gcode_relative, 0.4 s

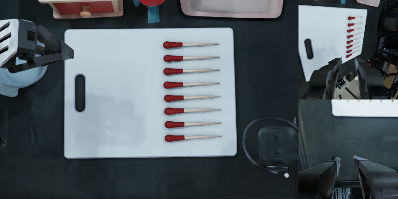R -162 -271 135, 0 5 -100, 100 0 0, 17. L -22 120 191, -10 -70 -70, 5 -71 70, 24. Camera -129 -5 714, 7 -2 -100, -2 -100 2

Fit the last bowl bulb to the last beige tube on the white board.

M2
